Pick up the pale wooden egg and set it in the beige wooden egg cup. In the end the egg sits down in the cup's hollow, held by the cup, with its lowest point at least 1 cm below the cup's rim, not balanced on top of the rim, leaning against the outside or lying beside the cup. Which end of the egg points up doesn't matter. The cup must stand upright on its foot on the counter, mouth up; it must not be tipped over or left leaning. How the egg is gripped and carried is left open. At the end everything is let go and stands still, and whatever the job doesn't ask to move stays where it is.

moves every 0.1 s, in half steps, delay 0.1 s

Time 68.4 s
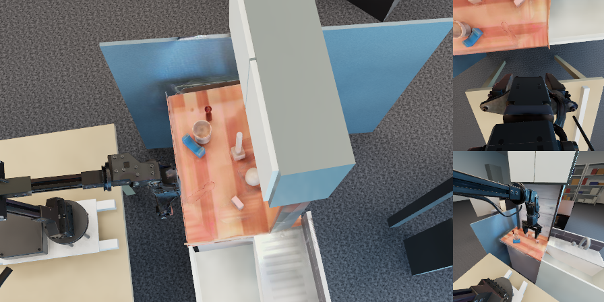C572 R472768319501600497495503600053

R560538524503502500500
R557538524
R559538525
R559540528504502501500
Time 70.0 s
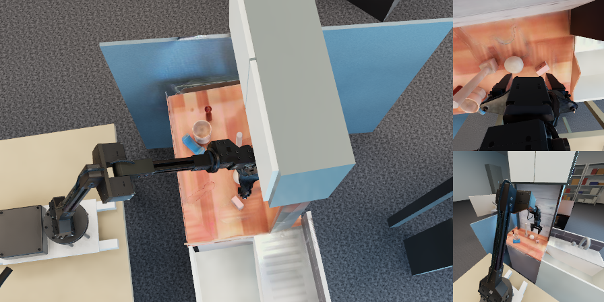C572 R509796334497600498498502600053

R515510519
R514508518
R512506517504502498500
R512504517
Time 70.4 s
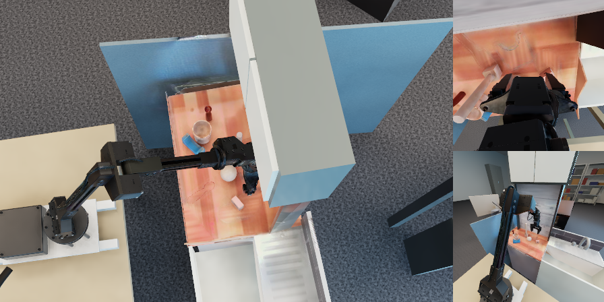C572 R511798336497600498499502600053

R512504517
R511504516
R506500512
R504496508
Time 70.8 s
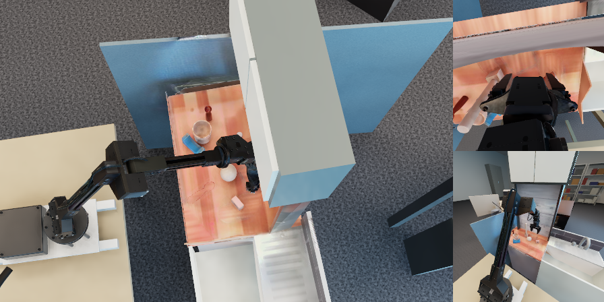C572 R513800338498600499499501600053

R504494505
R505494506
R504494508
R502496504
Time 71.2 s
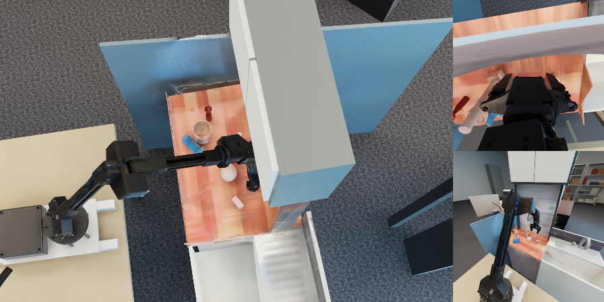C572 R513799338498600499499501600053

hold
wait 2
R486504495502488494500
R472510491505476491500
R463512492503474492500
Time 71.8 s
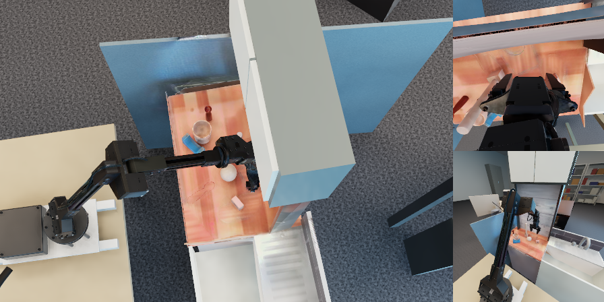C572 R511802338499600501492499600053

R470504497503476490500
R469504507503474490500
R466508514501474488500
R467512520500476490500
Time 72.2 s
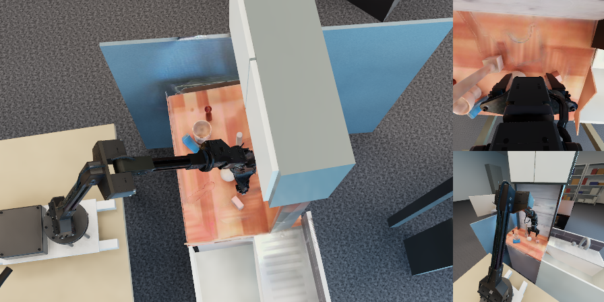C572 R505804339506600504475498597053

R468516521501476493500
R479526517499482494500
R487532510500490497500
R491532505500492497500
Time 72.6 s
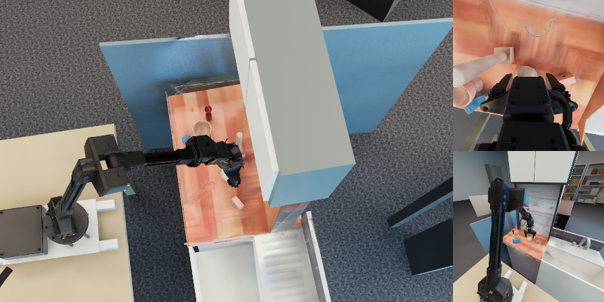C572 R502807342512599506464499593053

R493520499498494499500
R492522497
R497522498
R496524499
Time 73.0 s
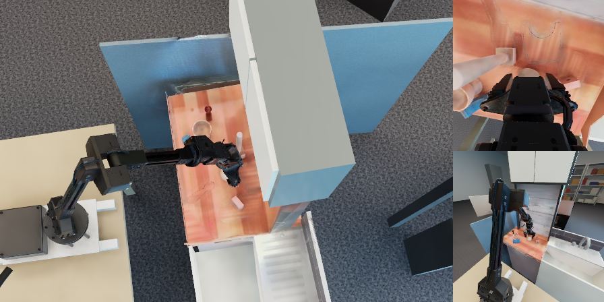C572 R501810343513599506463499593053

R496522499
R497516498
R497516498
R497518498
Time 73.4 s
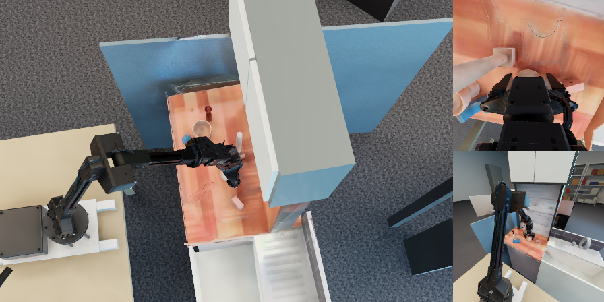C572 R501812343512599506463499593053

R497516498
R497512498499498502491
R497508498500496500491
R497506498500496500482
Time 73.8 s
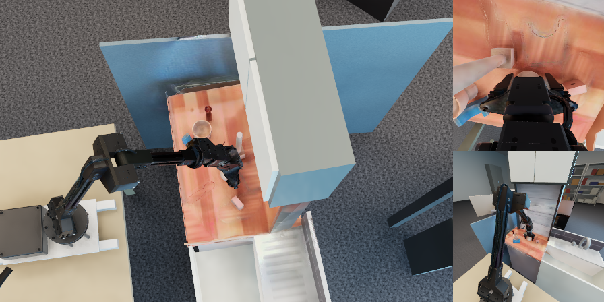C572 R501814343512599506462499592045

R497506498499498502482
R495506496499500502482
R495506496499498502491
R497504498499498502491
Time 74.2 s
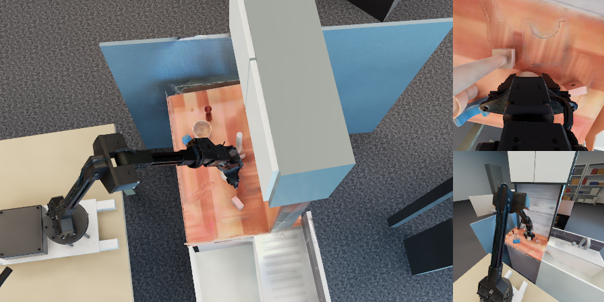C572 R502814343513599506461499592040

R497504498499500502491
R497504498
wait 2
R487490497499496502490
R477476497499494502490
R467460507498490503490
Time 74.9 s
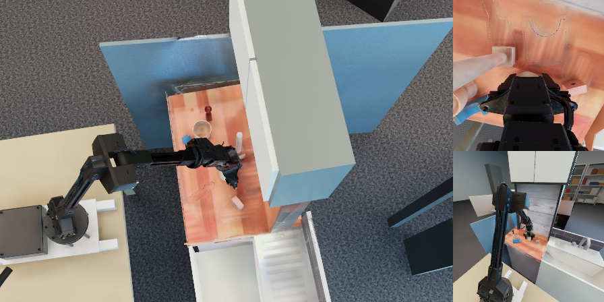C572 R499814342511599506460499592040

R468444521498486503490
R470432542498484503490
R473426558496482502490
R478436564496482502490
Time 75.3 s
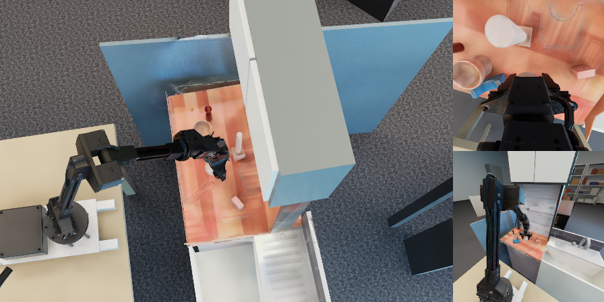C572 R490806347502600502451499587040

R487446563500484500490
R494456554500486500490
R500470533500494497490
R500478530500496497490
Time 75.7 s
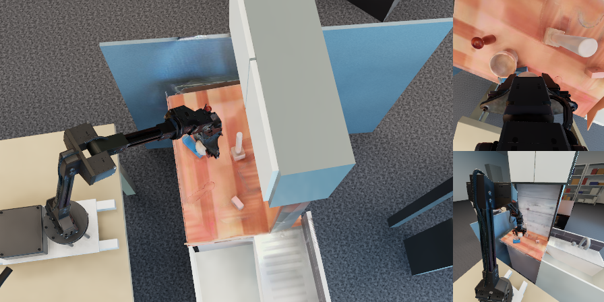C572 R488800357500600501444499583040

R498480529498494499490
R498480532500494500490
R499482527500494500490
R500486523
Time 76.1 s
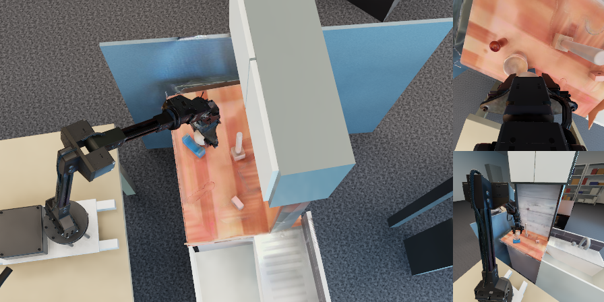C572 R487797361499600500441499581040

R500490520500498500490
R498488519
R500486520500496500490
R500486520
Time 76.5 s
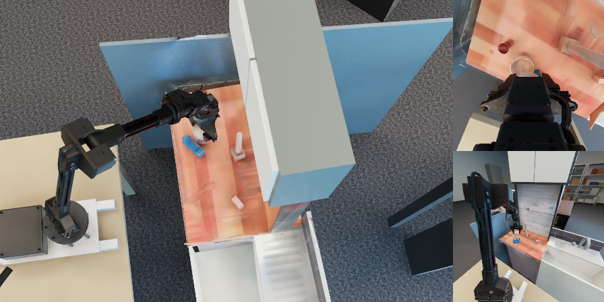C572 R486797364498600499440499580040

R502488514
R501490508
R504490505
R505490504
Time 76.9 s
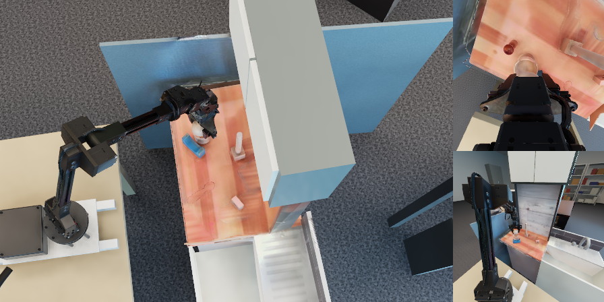C572 R486797365498600499438499579040

R504490505
R504490505
R503492502
R502494501
R502496501
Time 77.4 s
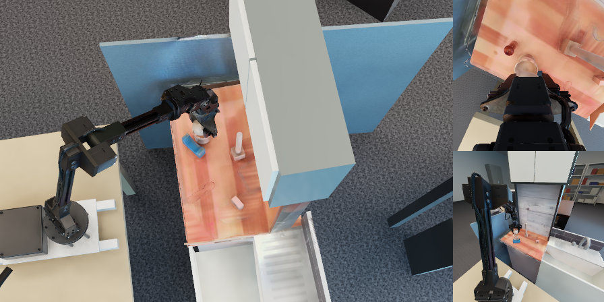C572 R486796365498600499439499579040

hold
hold
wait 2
R499512504
R498524509
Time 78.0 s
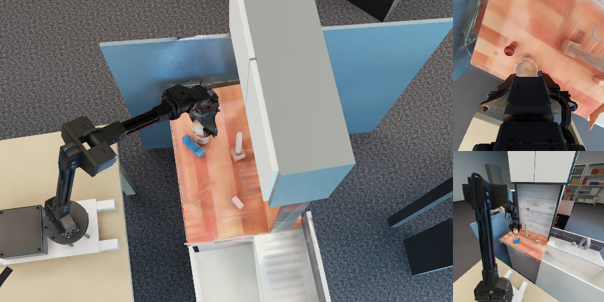C572 R486796366498600499439499579040

R499528512
R498528509
R499524504
R500520503
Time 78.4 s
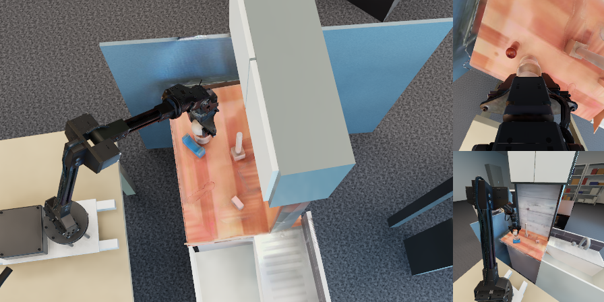C572 R485800367497600498439499579040

R500520503
R500518500
R498518499
R500516500
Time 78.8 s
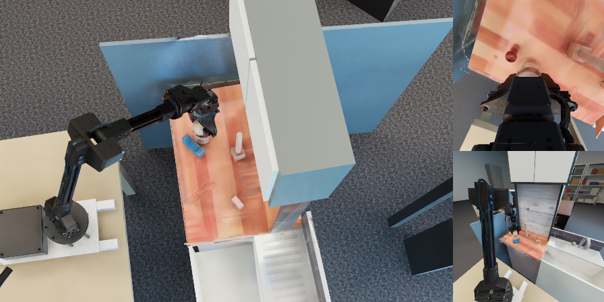C572 R486802367498600499439499579040

R499514502
R497510500
R500506500
R498506499
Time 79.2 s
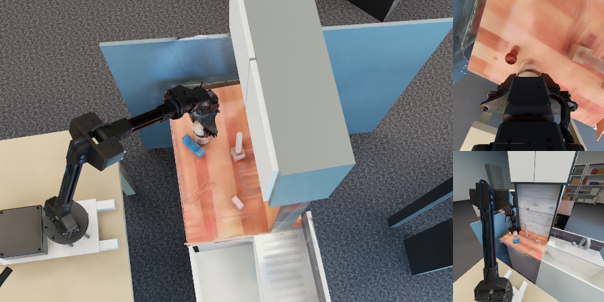C572 R486803368498600499439499579040

R500506500
R498506499
R498506499
R498504499
hold
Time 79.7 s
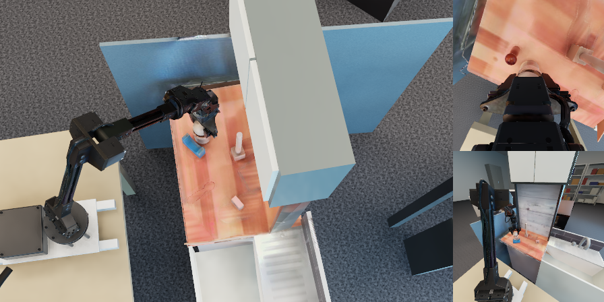C572 R486803368498600499439499579040

hold
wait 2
R500500500503500500514
R500500500501500498514
R501500498500500500510
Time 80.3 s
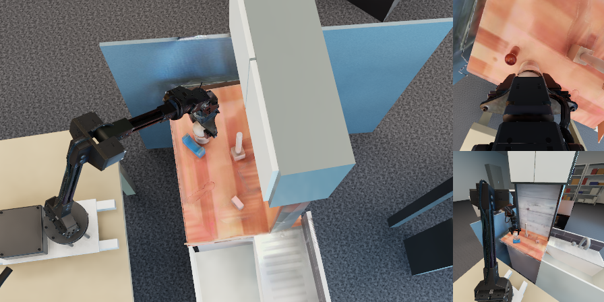C572 R486804368498600499439499579051

hold
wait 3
R500480500
R501460498
R498436493500502500500
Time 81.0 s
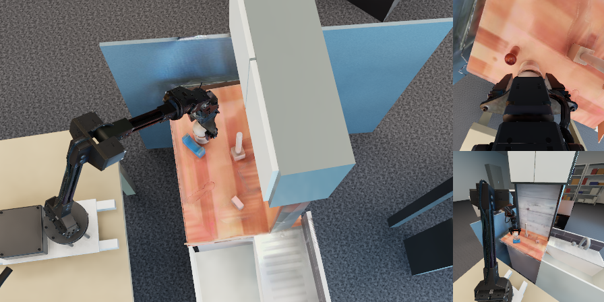C572 R485803367497600498439499579052

R494414488
R488418483501500498500
R480432477
R485462483
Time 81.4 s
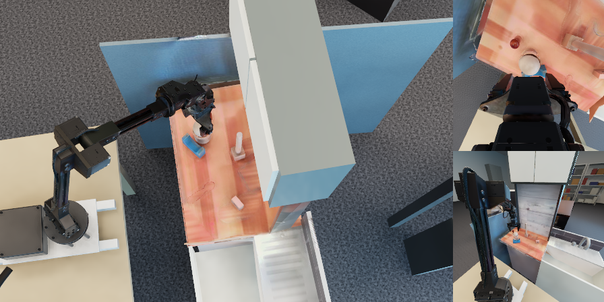C572 R483788365497600499439499579052

R493486489
R496498495
R498498496
R498498496
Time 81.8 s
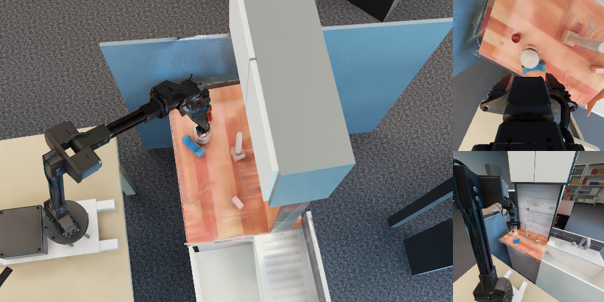C572 R482787365498600499439499579052

R498496496
R500498497
hold
hold
hold
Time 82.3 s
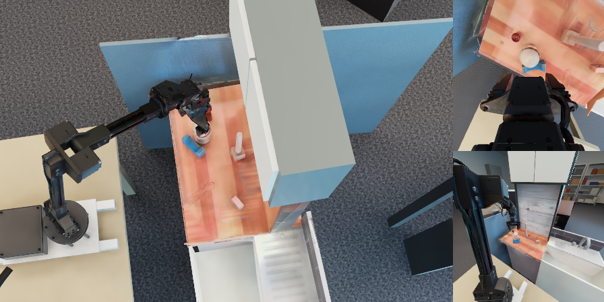C572 R481787364497600499439499579052

hold
hold
hold
hold
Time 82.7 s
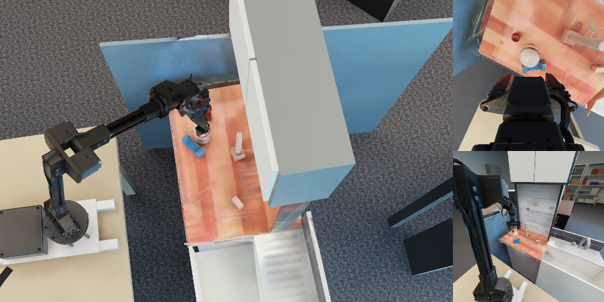C572 R481787364497600499439499579052

hold
hold
hold
hold
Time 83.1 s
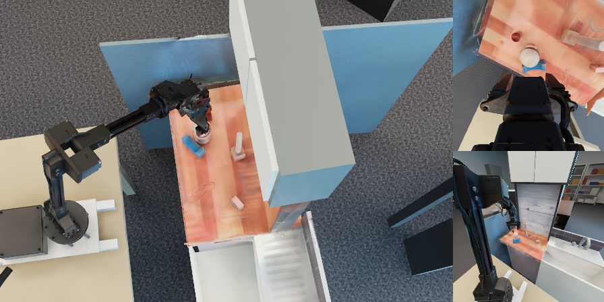C572 R481787364497600499439499579052

hold
hold
hold
hold
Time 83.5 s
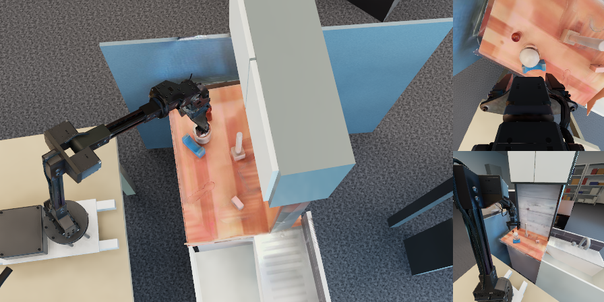C572 R481787364497600499439499579052

done
